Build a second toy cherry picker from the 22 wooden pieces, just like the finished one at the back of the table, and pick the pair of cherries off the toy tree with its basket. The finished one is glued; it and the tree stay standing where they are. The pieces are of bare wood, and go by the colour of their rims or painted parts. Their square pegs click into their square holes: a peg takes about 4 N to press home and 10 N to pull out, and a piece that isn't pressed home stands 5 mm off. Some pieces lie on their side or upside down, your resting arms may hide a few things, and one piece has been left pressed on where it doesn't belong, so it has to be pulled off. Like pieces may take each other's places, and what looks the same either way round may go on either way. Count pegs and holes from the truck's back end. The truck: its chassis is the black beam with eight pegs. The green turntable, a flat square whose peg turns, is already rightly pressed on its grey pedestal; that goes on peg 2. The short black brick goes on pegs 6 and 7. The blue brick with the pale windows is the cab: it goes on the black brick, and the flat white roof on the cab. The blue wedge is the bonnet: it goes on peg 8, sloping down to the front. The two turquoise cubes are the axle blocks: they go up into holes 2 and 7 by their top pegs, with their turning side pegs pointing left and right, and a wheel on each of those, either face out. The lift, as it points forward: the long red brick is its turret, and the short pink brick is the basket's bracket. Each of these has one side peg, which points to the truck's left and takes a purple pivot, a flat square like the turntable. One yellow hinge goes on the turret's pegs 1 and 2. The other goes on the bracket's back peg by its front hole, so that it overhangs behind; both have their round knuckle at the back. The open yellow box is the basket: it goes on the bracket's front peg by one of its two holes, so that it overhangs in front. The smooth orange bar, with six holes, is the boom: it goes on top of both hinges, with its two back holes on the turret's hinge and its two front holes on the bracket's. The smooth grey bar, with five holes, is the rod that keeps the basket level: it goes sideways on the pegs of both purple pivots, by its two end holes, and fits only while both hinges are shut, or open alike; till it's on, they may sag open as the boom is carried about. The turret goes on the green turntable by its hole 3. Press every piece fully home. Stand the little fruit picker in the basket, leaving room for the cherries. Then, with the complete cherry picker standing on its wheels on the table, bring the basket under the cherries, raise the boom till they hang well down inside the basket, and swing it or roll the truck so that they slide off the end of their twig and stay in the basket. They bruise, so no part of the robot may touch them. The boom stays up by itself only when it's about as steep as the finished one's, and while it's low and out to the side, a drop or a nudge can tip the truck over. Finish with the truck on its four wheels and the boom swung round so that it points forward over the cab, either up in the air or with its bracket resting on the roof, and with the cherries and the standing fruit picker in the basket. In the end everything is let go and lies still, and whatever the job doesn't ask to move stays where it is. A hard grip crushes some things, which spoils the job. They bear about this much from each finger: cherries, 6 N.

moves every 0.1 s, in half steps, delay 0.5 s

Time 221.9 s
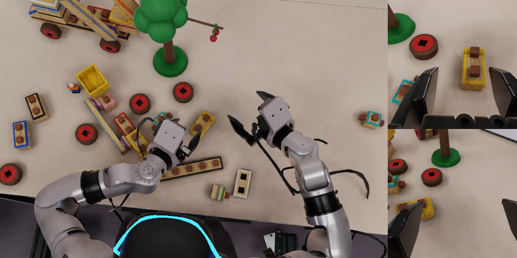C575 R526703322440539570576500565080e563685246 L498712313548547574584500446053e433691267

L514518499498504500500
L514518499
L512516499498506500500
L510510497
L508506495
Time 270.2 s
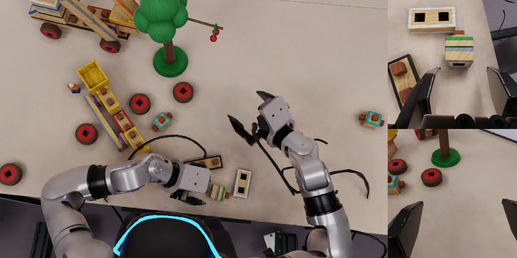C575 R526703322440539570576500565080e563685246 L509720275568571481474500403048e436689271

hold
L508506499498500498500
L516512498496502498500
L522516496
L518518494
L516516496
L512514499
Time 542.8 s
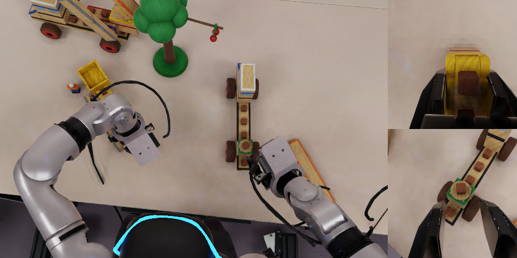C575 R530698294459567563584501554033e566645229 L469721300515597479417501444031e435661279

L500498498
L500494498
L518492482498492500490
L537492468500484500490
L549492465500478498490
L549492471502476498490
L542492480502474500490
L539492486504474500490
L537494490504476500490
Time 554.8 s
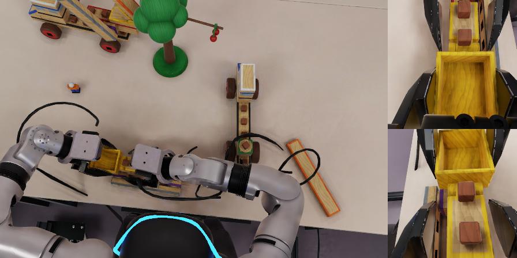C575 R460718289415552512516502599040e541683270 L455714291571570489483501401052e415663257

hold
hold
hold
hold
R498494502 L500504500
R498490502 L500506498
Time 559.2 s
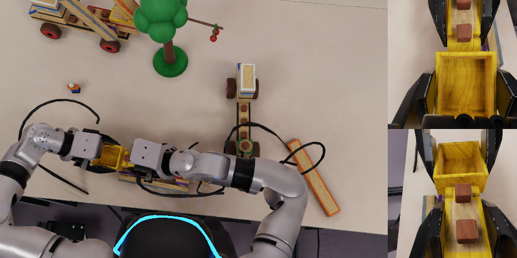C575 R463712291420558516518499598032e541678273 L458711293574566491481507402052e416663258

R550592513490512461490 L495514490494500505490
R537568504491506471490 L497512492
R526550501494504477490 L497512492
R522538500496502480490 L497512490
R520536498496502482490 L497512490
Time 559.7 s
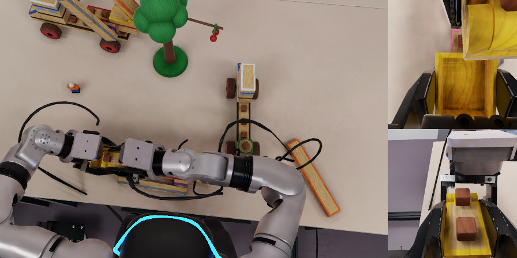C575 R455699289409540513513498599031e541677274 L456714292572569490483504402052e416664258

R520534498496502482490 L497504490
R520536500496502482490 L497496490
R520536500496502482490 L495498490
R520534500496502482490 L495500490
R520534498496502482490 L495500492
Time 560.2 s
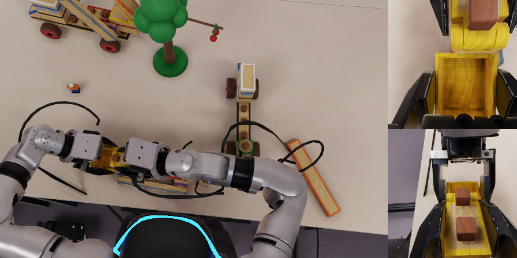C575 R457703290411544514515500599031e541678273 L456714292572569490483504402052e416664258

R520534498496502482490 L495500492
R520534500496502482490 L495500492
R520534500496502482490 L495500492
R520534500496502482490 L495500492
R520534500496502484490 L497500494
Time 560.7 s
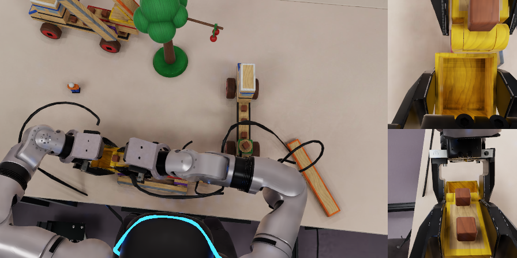C575 R457703290412545514515500599031e541678273 L456714292571570490484502401052e416663258

R514524501497500488490
R506508499 L500500504
R504506500 L500500504
L500500504
L500500504
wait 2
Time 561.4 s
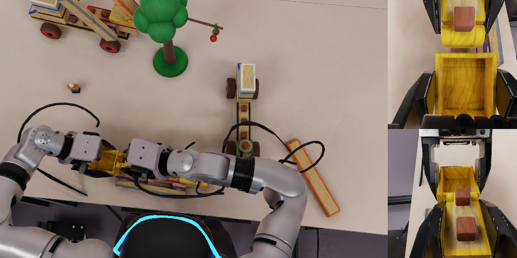C575 R460708290415552514517501599031e541678273 L456714291570570487482500402052e415663257

L500500502502500500518
L500500502502500500518
L502500502502500500515
hold
hold
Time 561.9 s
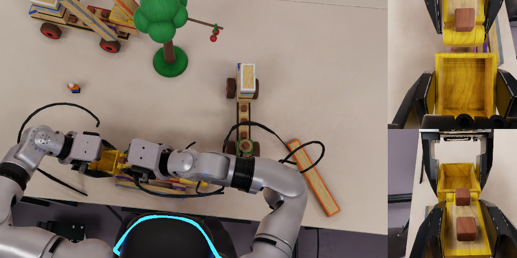C575 R460708290415552513516501599031e542678273 L456714291570570487482500402052e415663257

hold
hold
R496474498497504514490 L500488500
R491452495491508529490 L500476500
R489432491488512543490 L500454502
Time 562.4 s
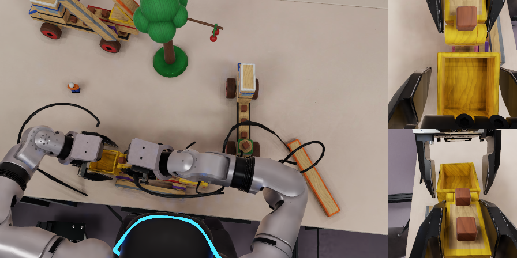C575 R460708290415552513516501599031e542678272 L456715291570570488483501402068e415662257

R489428491487512548490 L502436504
R500434498489514547490 L502452502
R508442503488516545490 L502476500
R517452508490520545490 L502494500
R521456512492520545490 L500494502
R532460517494524543490 L500496502
R538460518498526540490 L500496502
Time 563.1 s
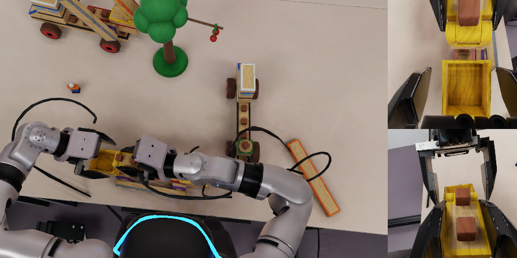C575 R459697289406530518522512597031e546682268 L455706291570571489482502402068e415660255

R550460519498528540490 L516488502509494485507
R558460520500530538490e518532440 L530482501517490474507
R569460523502532536490e518528438 L542476500522486464500
R570458521503534534490 L546474501524486461500
R578462516505534530490 L544476500522486464500
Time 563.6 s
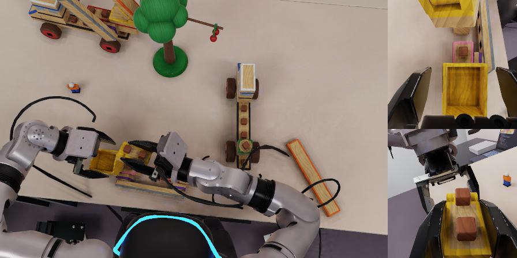C575 R465690293406503534533528590031e551690259 L456706291570570488482501402068e415659254

R582468512505536526490 L542476500523488466500
R561478508504526518490 L530484499516492474500
R559480504506526516490 L528486497516492476500
R569484503504528516490 L530486495517490474500
R564488502503526514490 L527488493514492477500
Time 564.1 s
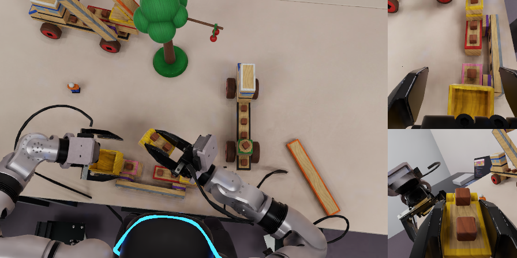C575 R480684299420482557547539579031e555695246 L463702291584554505494518402074e414658252

R536488498503514508490 L532486495517492474500
R510492497502504504490 L536484494519490470500
R499498494 L541482492523488466500
R499500494 L541478492522488464500
R499502494 L543476492524488463500
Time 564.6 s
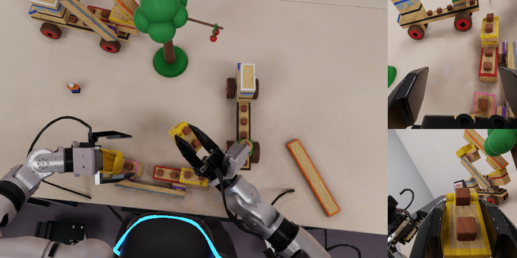C575 R496681302437473573559543568031e558695237 L469698292592535519507532405074e413660251

R497502494 L541474492524488463500
R497502494 L543474492527488465500
R498500496 L543474492527488465500
L542478496519492474500
L536482500515496484500
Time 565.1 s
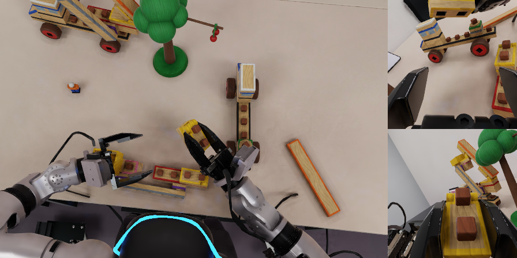C575 R497680302439471573560543567031e558695235 L477694292594508532526542413074e414666253

L528488503507498491500
L524490502505498493500e508524503
L522492498503500494500e506522501
L520492498503500494500
L520492498506502495500
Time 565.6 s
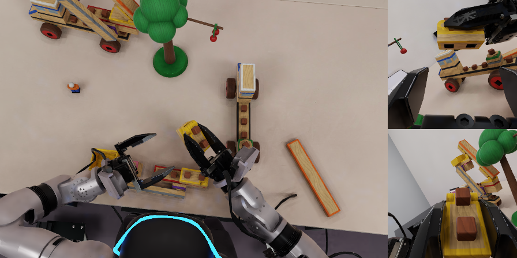C575 R497680301439471573560543567031e558695235 L486689293590481540544548424074e416675256

L520492498504500496500
L518492498504500496500
L512496495
L507498493
L505498493
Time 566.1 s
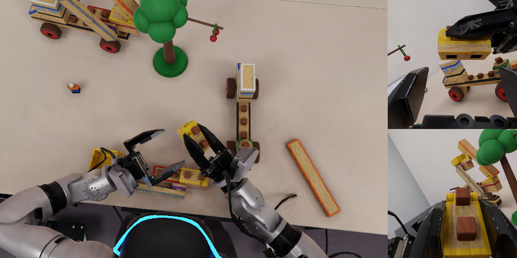C575 R497680301439471573560543567031e558695235 L490687294588476541547548426074e418679258

L505498493
L503498494
L503498494
L503498494
L504498496
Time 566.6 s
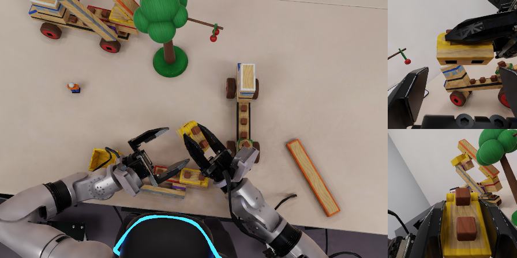C575 R497680301439471573560543567031e558695235 L492687294587474541549548427074e419680259

L502500496
hold
hold
hold
L510498501498498502500
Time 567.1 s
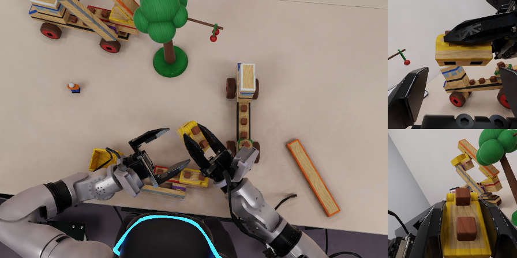C575 R497680301439471573560543567031e558695235 L492686294587474541549549427074e419680259

L518496502494498505500
L525494506494498505500
L521496510494498503500
L519498508
L513498507
L513498507
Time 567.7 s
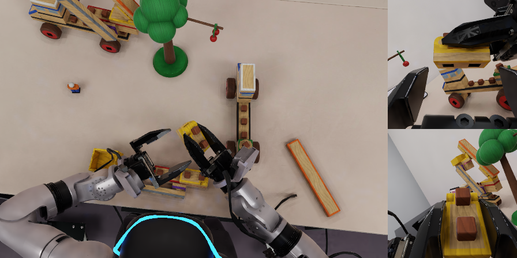C575 R497680301439471573560543567031e558695235 L494686293588474541548549427074e419680259

L513496507
L513498507
L509498505
L507498505
L504500504500500500460
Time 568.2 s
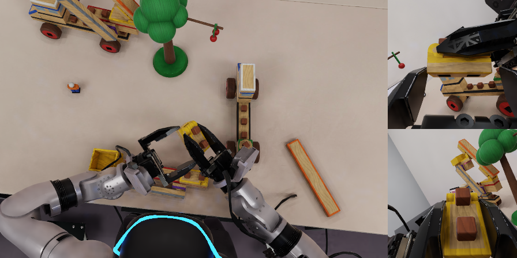C575 R497680301439471573560543567031e558695235 L498685295588476542548548427074e420681261

L502498502500500500460
L506502495500504502460
L504502496500502502460
L504502496500502502460
L504502496
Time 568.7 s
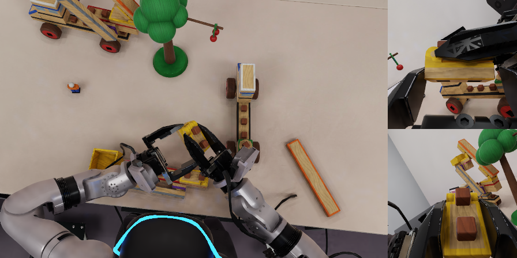C575 R497680301439472574560544567031e558695235 L499684297586475544550547427063e421681262

L504502496
L504502496
L504502496
L504502496
L504502496
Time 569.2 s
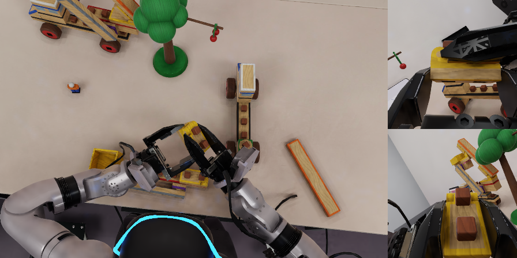C575 R497680301439471574560544567031e558695235 L499684297586475544550547427063e421681262

L504502496
L504502496
R498498500500500500518 L504502496
R500498500500500500518 L504502496
R500498500500500500516 L504502496
L498498502
L498498502
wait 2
R510496495
R517492490
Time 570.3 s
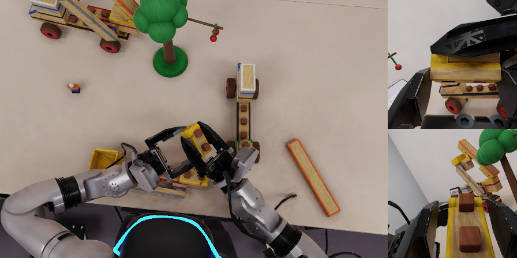C575 R497680301439471573560544567048e558695235 L500685296588477542548548426063e421681262

R534482478
R547474471
R544474475
R532474483
R518470494516502496500 L500500502515502507490
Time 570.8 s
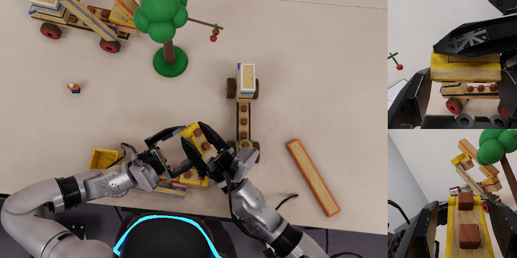C575 R498680301438472573561542567048e560693234 L500684296587476543549547427063e421681262

R508466501527504485500 L500500502527502513490
R502462504536506476500 L498498502538502518490
R501466506539508472500 L500498500540502520490
R503468508539510470500 L498500502542502522490
R503466510539510472500 L498500504542502520490
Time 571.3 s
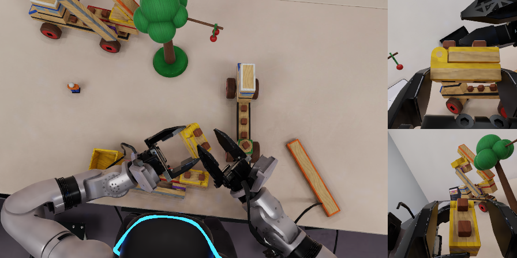C575 R506675296438471573561541568048e565686229 L500685296588476542548549427063e421681262

R503466510537510472500 L499500506542502520490
R505466510537510472500 L499498506540502520490
R505468510537510470500 L499498506540500520490
R505468510539510470500 L497498506542500520490
R503468510539510472500 L499500506542500520490
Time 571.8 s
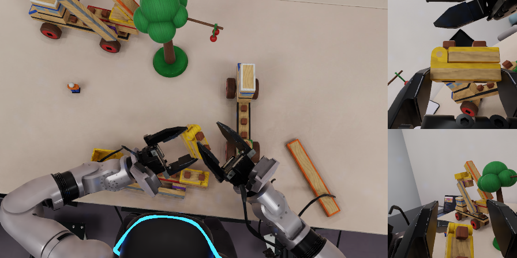C575 R505667297434463566568510573048e566685232 L500685296592479533537574444063e421679263

R503468510539510472500 L497498508542500520490
R503468510539508472500 L497498508542500520490
R503468510537510470500 L497498508542500520490
R503470508537508472500 L497498508542500518490
R500472504539508472500 L497496508542500518490
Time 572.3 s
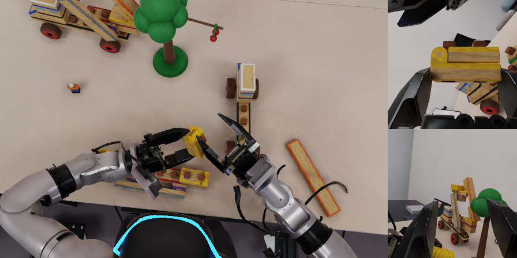C575 R505659298430459558570476567048e566682236 L500685295596484525524592468063e421677264

R498476498539506472500 L497496508542500518490
R495480492539506472500 L497496508542500520490
R493482489540504474500e497502510 L499496506542500520490
R491482487542504474500e495504513 L499496508542500520490e498496496
R491482487542504474500 L499496508527498511490e498502496
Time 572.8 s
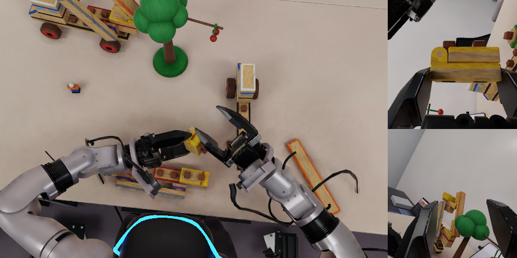C575 R504653298424458549564445553048e567680240 L500686295598491519509599496063e421675265

R493484489541504472500 L499494508515498505490
R493484489540504474500 L499492506
R493484489540504474500 L499494508
R491484489540504474500 L499494506
R491484489540504474500 L499494506
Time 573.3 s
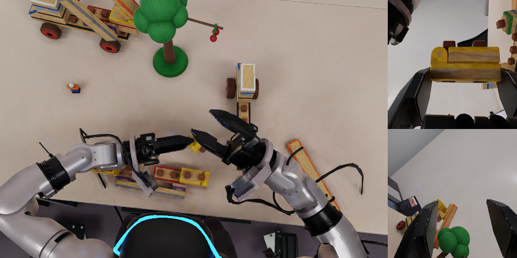C575 R501648295416461538552421532048e566679243 L500687295599500515496597524063e420673265

R493484489540504474500 L499496506
R493486491540504474500 L499496506
R493488493538504474500 L498498504
R493492495537504472500
R498504496535504470500
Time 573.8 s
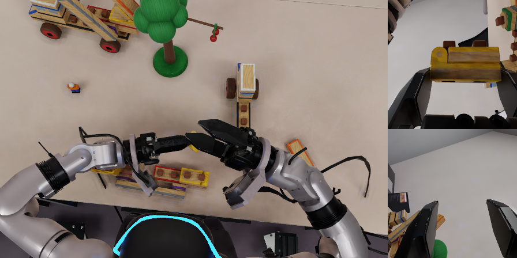C575 R497645291409468526535406505048e566677246 L500686295599501515496597525063e420673264

R500516500533504469500
R500526502531504467500
R500528502529502465500
R500530504529502465500
R502532504529502465500
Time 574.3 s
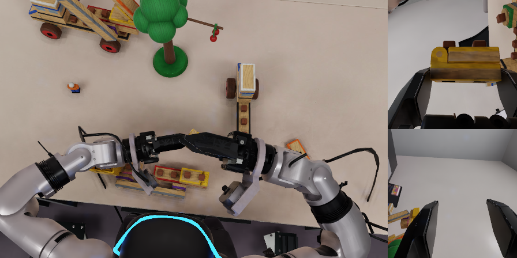C575 R494643286403481518514404476048e566673249 L499686296599500516495597526063e420673264

R501536506529504465500
R501536506528504463500
R500534504528502463500
R500532502528502463500
R502534504527502465500
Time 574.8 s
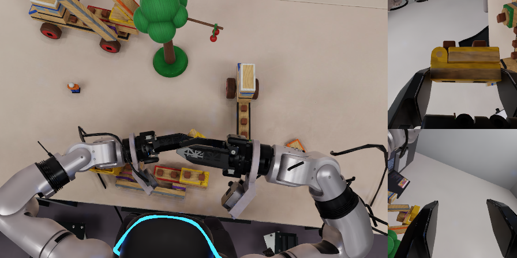C575 R493650285401503514491412454048e566669251 L499686296599500516495597526063e420673264

R502534504527502465500
R507534507526502463500
R511534509526504463500
R522532514524504461500
R530530517522506462500
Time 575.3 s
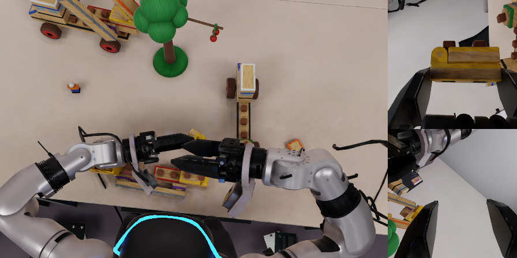C575 R492657284405526517469430436048e565666253 L499686296599500516496597526063e420673264

R534528521522506462500
R537528524522508462500
R537528524522508462500
R538528522522508462500
R538528520522506462500
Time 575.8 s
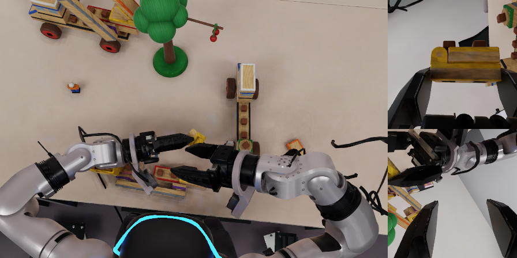C575 R494664283415548523454456423048e565662254 L499686296599500516496597526063e420673264

R538528520522506462500
R535530525522508462500
R533536527522508462500
R515538531515506472500
R501536532509506485500
